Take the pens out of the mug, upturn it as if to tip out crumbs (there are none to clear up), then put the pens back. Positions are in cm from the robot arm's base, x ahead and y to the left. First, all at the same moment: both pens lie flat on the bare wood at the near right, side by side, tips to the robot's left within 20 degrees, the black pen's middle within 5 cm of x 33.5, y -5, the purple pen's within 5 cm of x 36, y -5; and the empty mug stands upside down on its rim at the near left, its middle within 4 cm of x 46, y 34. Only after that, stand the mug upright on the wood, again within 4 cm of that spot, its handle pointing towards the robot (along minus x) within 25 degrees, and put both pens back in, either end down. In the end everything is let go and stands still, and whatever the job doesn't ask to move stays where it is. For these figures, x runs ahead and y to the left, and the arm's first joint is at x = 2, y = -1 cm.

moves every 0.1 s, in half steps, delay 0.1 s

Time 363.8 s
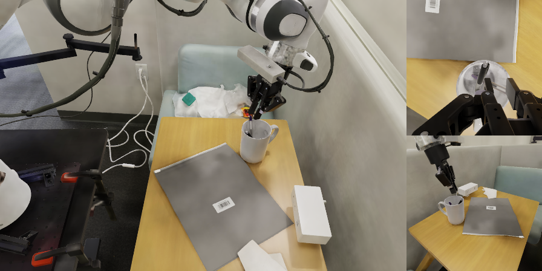C545 R538635408472595486447496585023e457530365

R526512498490488503500
R523512499490488503500
R524512500490488503500
R523510499492490501500
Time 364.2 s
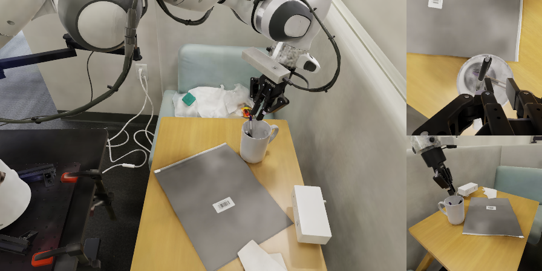C545 R541638409470594483444497583023e459538368

R520506497493492500500
R515502493493494500500
R511496491493494500500
R510492490493494500500
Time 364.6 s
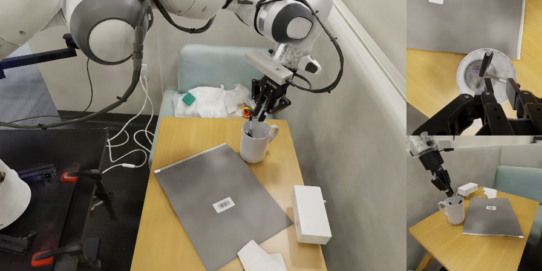C545 R542639410470594482443497582023e459544369

R507492490494494498500
R506496492494496498500
R502498494
hold
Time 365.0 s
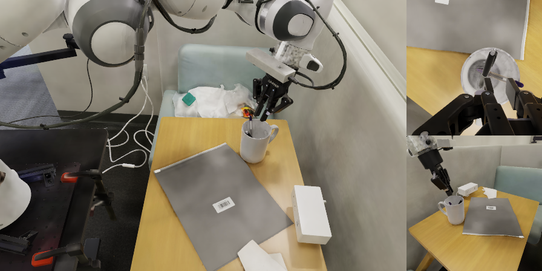C545 R543638409471593479441499581023e459546370

hold
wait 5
R495510497
R489522492502502501500
R483538486
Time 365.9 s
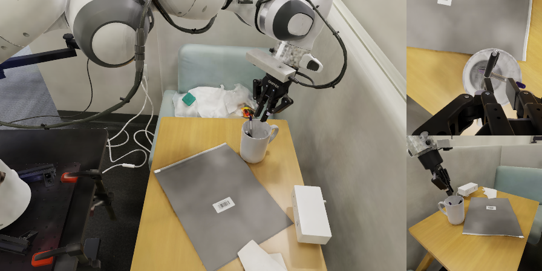C545 R543639408471593478441500580023e459546370

R478552482503506500500
R483542486501506498500
R482538485501506498500
R483530490502506497500
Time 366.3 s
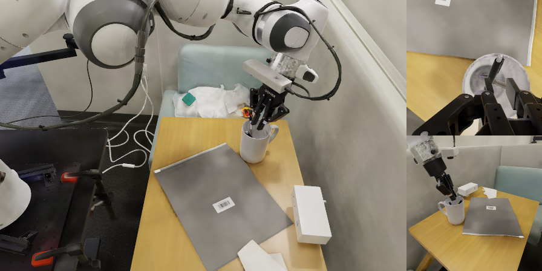C545 R541646406469593478441500581023e460546370

R483528493502506497500
R485518494502506497500
R485512494502506497500
R486510495502506497500
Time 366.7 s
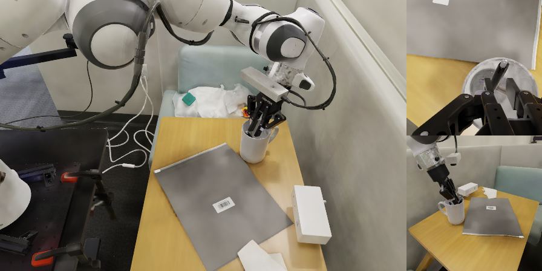C545 R540651405469593478441500580023e460546369

R486510495502506497500
R488510496502508497500
R488510496502508497500
R488510496502508497500
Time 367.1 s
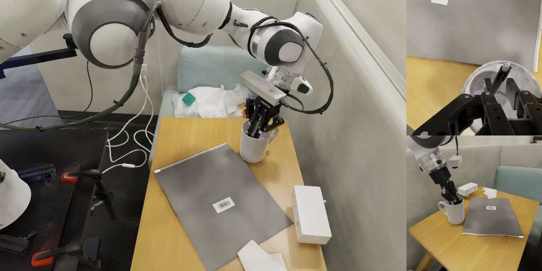C545 R539653404469592478441499580023e460546369

R490506498502506497500
R490504500501506496500
R492500501501506496500
R492498501501506496500
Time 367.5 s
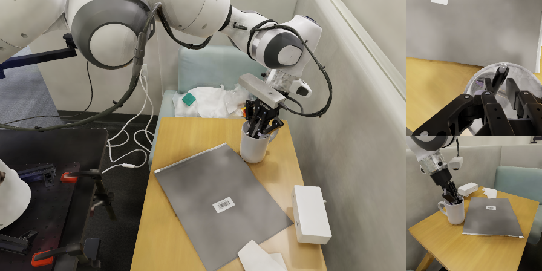C545 R539654403469592478441499580023e460546369

R492498501501506496477
R492498501502506497477
R486500500501506498480
R482502497500504500489
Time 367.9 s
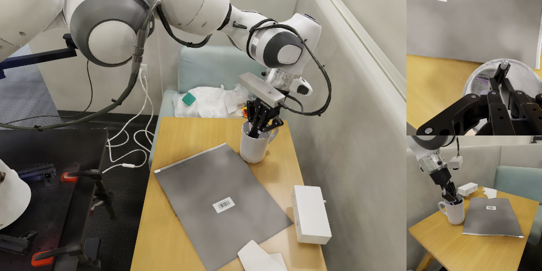C545 R540654404471593479441500581012e460545369

R481506496500504503490
R483508496500502503490
R488508496
R493506500
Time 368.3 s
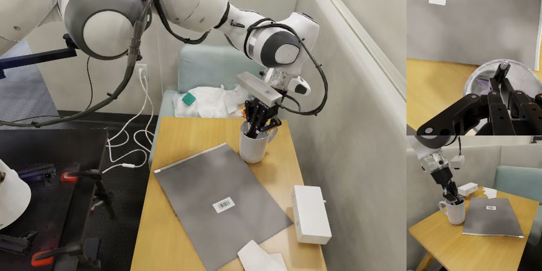C545 R538653404471593479443501582011e459541368

R496506502
R498506503
R499506504
R499506504
R499490504
R501474506
R499444504
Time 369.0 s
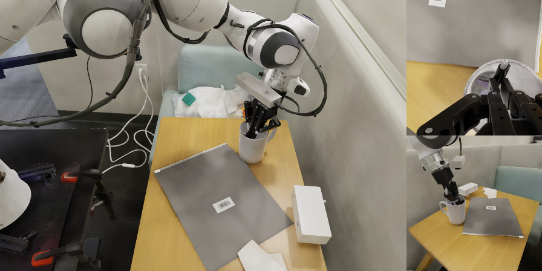C545 R538653403471593479443501582011e459540368

R498416503
R490378498
R481354492
R467346477502498501490
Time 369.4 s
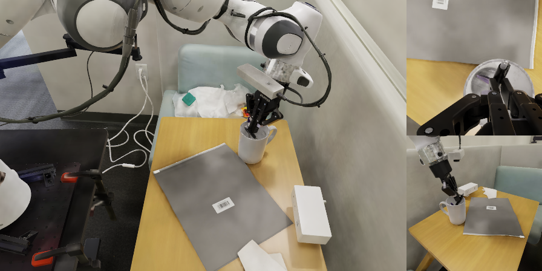C545 R538647404472594480443501582011e459537367

R455348466503494500490
R440378446506488495490
R430408433510480492490
R432438433512478489490
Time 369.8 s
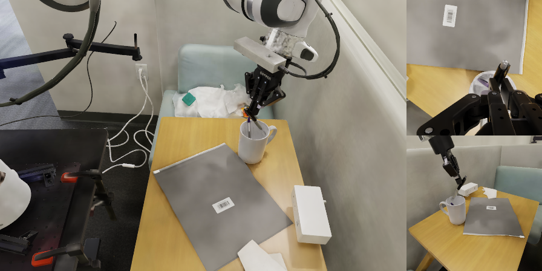C545 R535626400474595480442501581011e452520362

R430462426515474486490
R429474423517472483490
R432480423518470481490
R430482422519470479490
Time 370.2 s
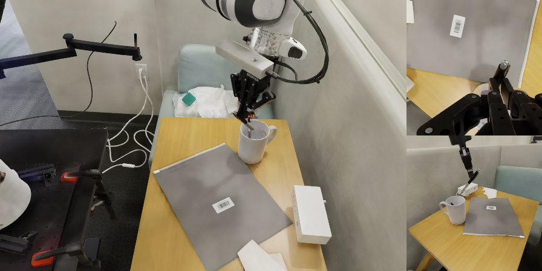C545 R526622390481597485434499575011e441503355

R430484422519468479490
R432484423522468479490
R452482447516476484490
R455488449518476485490
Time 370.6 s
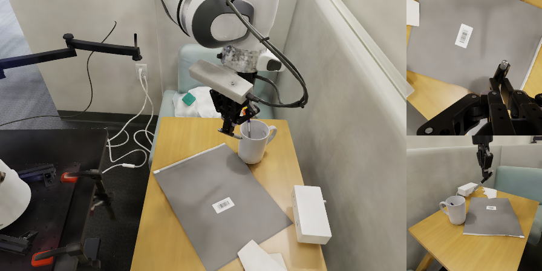C545 R516623378491599491425499566011e429493347

R460496452519474484490
R459504444523472482490
R472500456516478484490
R475504453516478484490
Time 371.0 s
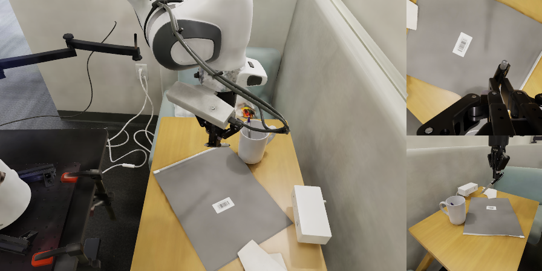C545 R508626370497600499419498559011e421488343

R475510456519474484490
R474518450520472482490
R472526443520472482490
R471528440520472482490
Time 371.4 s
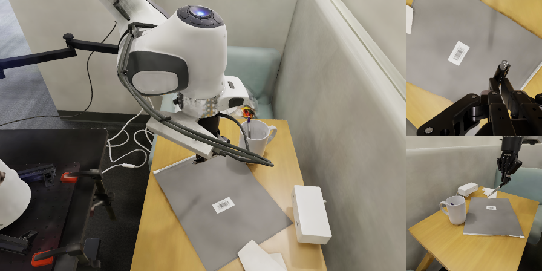C545 R501630363501600507414497552011e417486341

R474530443519472484490
R490516459513476485490
R494518459513476485490
R496522460516474484490
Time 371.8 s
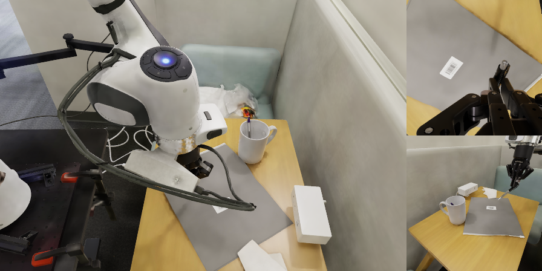C545 R492638353504598518409496542011e417486339

R491532454519472484490
R502526462515476486490
R502532460515476489490
R502538460518474488490
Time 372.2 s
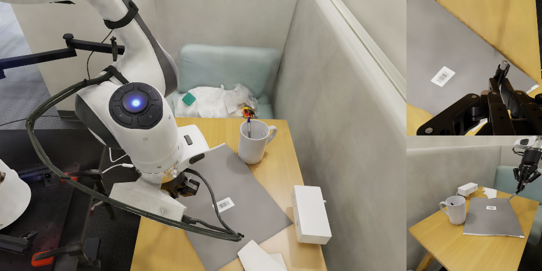C545 R485643345506596526406497534011e419486336

R496544458521472488490
R491548454525472488490
R492548453527472490490
R496548451528472488490
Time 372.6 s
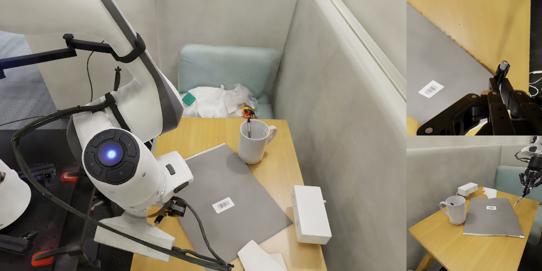C545 R477650337505594533403497524011e423489331

R515534464524478487490
R520536461524478487490
R520542458525478488490
R511548449528476488490
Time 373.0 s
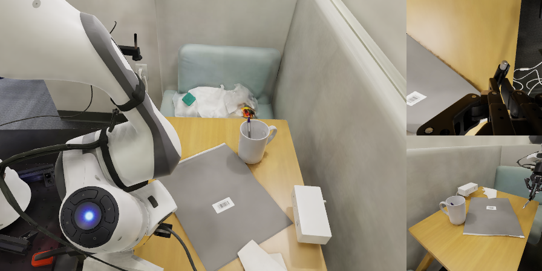C545 R470657330502590543401496514011e428493323

R519540455522480489490e533548418
R518548454520480489490e525558398
R522550459517480490490
R524550466517480490490
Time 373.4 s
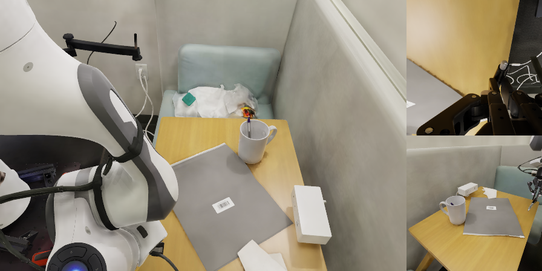C545 R466662325500587549400496508011e431497314

R530544472514484490490e505558406
R535542478512488489490e506556416
R540540482508490489490
R541538480504492491490
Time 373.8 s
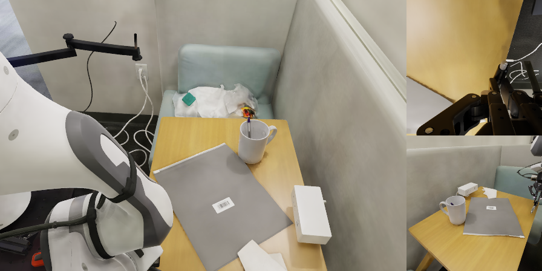C545 R463668323498583555400496502011e431504302

R543536481501492491490
R543530481501492491490e496542443
R541528480500492490490e489542439
R541528480501494491490
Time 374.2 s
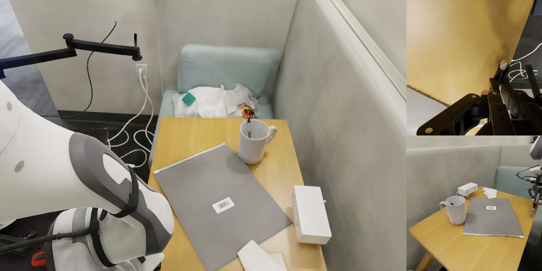C545 R463672323497582557400496500011e432508296

R539528479501498491490
R541522480500498493490
R542518483500498493490e496528468
R542514483499498494490e490526466
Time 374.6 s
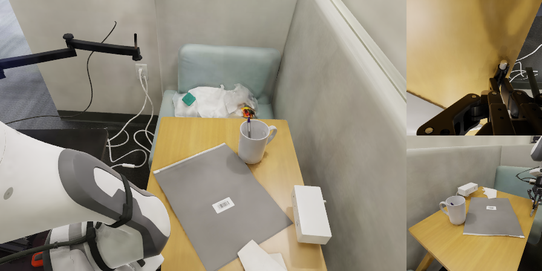C545 R463674322497582557400497500011e430511291

R540514482499498494490
R537512479499498494490
R537512479497498493490
R535512481499500494522e482526460
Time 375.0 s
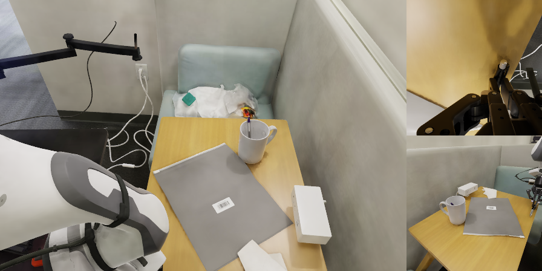C545 R464675322497582557400497499011e429512288

R528512485499500494522e478528458
R517512490501502496522
R501506498503502500513
R493504500500500500505
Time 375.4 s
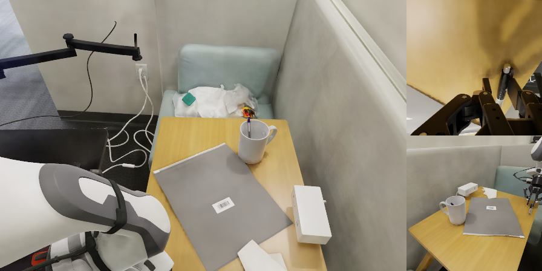C545 R469676320500582557400501499030e427515284

R489504502e491504491
R489504502e493504493
R489504502
R489504502
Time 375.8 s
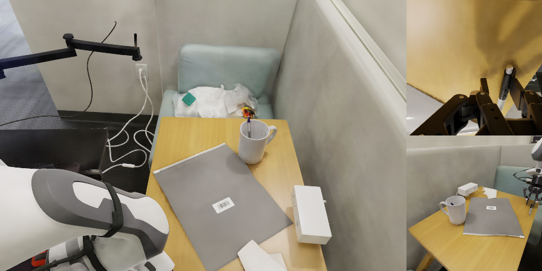C545 R469676320500582558400501499033e425516282

R489504502
R489504502
R489504502
R488490499
R490476498
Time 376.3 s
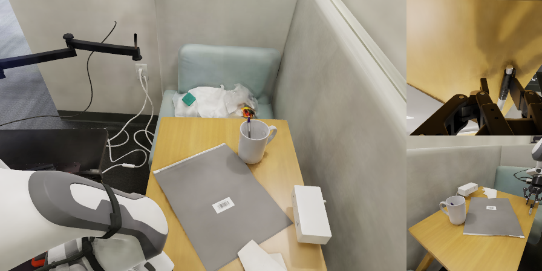C545 R469676320500582558400501499033e425516282

R491456496
R489436495e460442526
R490422503495504504487e455428537
R488412514493510507487
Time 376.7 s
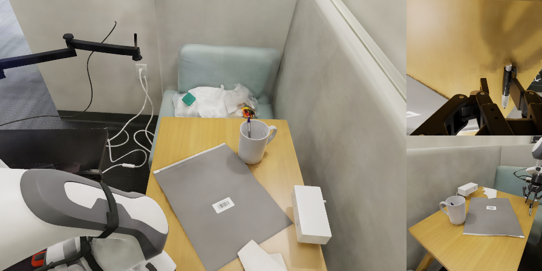C545 R472673319503582557400503501031e423515282

R488418531489520509489
R492428543485528511500
R498438555479538512500
R502446560476542513500
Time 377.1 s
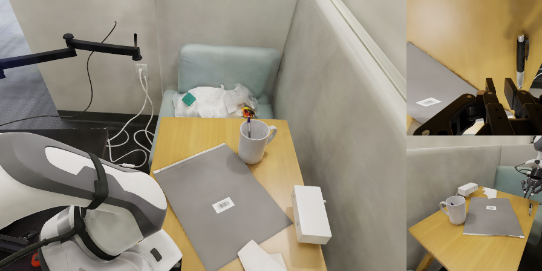C545 R477665320509583555401503511019e418509284

R502452560476546513500
R501456557477546515500
R499460553477546518500
R501464550477546518500
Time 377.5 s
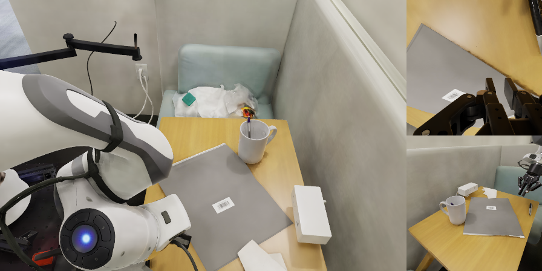C545 R485657331520588544408502538019e421504291

R504464549475546519500
R507462549475548519500
R510460549476548520500
R517456546475548519500
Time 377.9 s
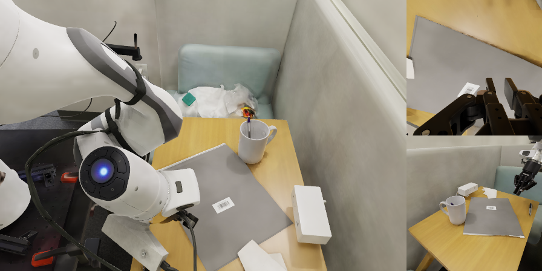C545 R490654340522592532420498560019e427501302

R524452539476550517500
R532444537477550515500
R538436547481552516500e450440692
R539432552486552517500e437450659
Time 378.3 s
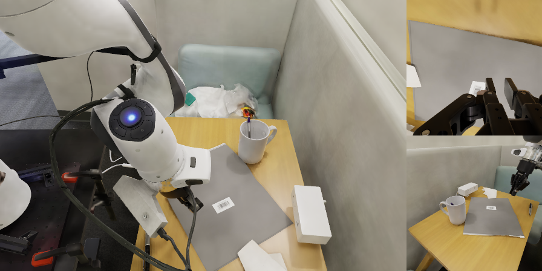C545 R494652346519597518436499577019e432495325

R528436544491544513500e437458614
R529436550491550516500e437464593
R527434558492554519500
R528438561495556521500
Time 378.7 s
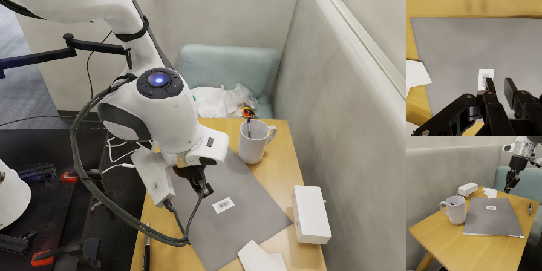C545 R501647351517598508453501588019e430492342

R529440562497556522500
R531446564497556522500
R532452559498554523500
R530462555498554523500
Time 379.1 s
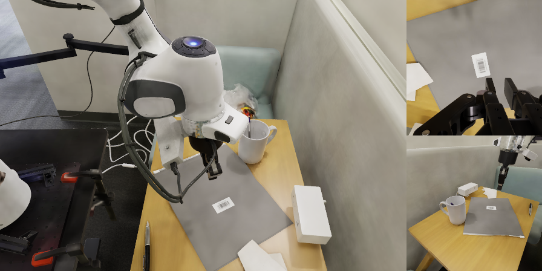C545 R508641360509600502478500598019e427492350

R531472554497552525500
R531480556499552526500
R533484560500552524500
R535488564502552526500
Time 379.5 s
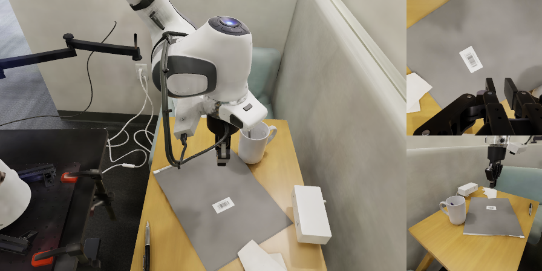C545 R514638368500600500504500600019e429494354

R535488569506554526500
R535488571509554526500
R536488574510552524500
R535486576513552524500
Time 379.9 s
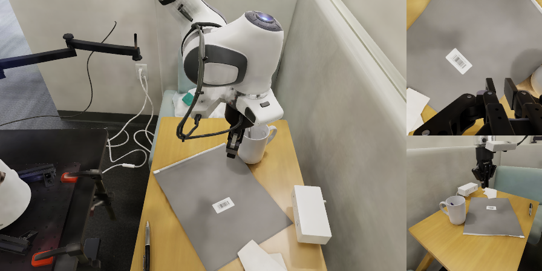C545 R521638375491600503530500595019e435499359

R535484579513554524500
R535484579515552523500
R536484577515552523500
R537484580518552523500
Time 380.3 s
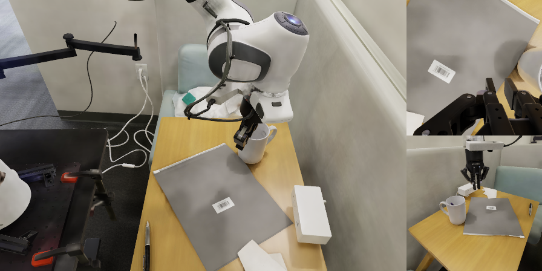C545 R527639382485598509552500586019e441505362

R537484583521552522500
R537486587522552521500
R535484586523550519500
R523482572520538517500
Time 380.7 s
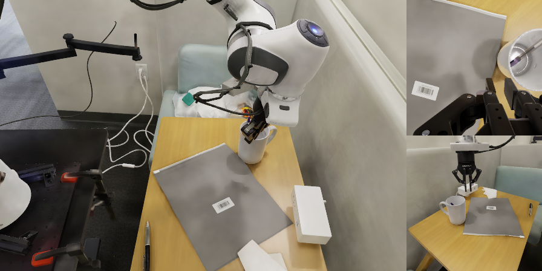C545 R535641390482596521574500567019e447513363

R517478566520532514500
R512476562518528513500
R511472561518524513500
R506470558516520512500
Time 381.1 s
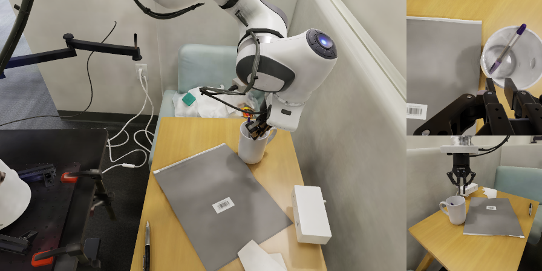C545 R540643395483594529585499553019e450518364

R500468552515514510500
R498468548513514509500
R497468547516514509500
R497468549516514509500
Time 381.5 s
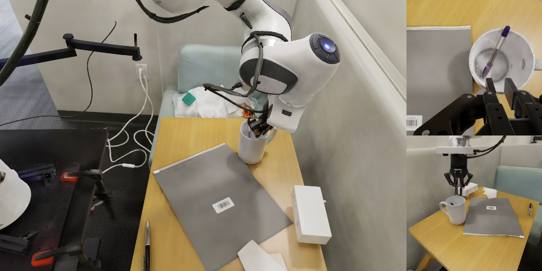C545 R543644398484593532589500546019e452520364

R500468549516514509500
R499468546514512508500
R494466543513508506500
R492464539511504505500
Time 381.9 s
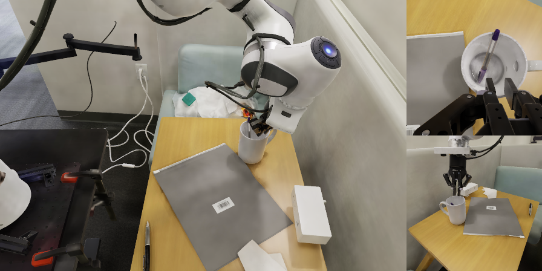C545 R544645400484592536591500541019e453521364

R489464536511502505500
R489464536511502505500
R487464535511502505500
R488466528508502506500
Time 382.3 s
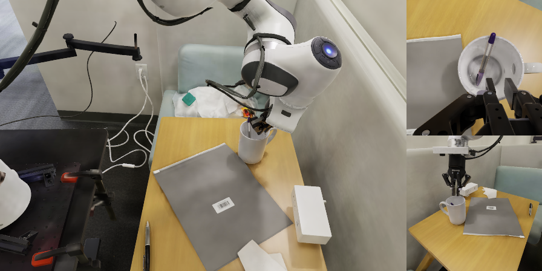C545 R544644402484591537592500539019e453522364

R487472518505500503500
R490480508
R490488503
R493496500
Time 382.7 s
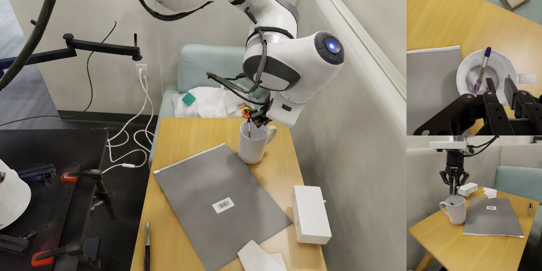C545 R544640405483590540592500539019e452521364

R492502497
R492504497
R493504495
R497502498
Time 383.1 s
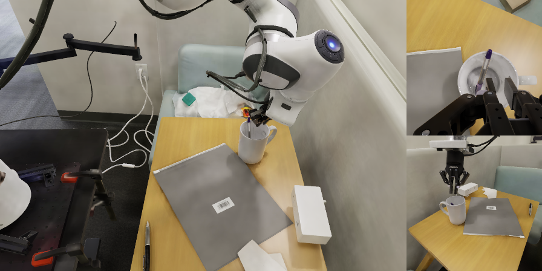C545 R543640405482590541592500539019e452520364

hold
R502500497
R503500495
R505502496
